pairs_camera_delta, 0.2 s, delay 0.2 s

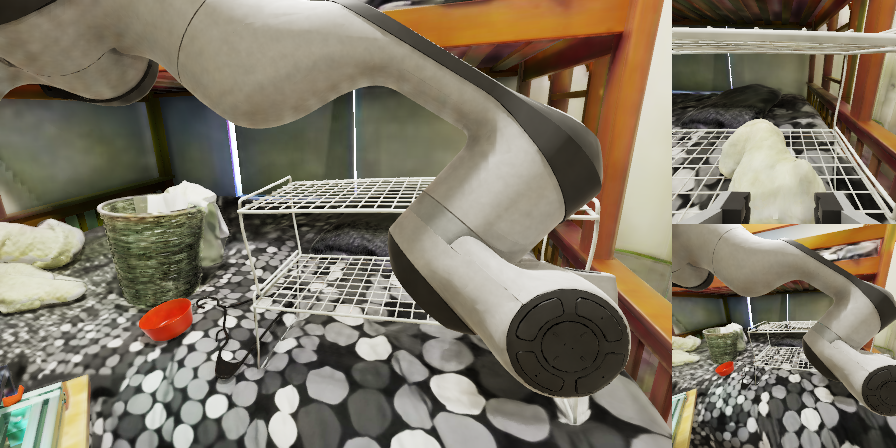R 221 80 485, 29 2 96, 96 3 -29, 35. Camera 491, -4 -95 -30

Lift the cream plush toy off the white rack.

position x=+30 y=-11 z=+48 rotation rx=+1.1 ry=+0.6 rz=+1.2 grip=-29
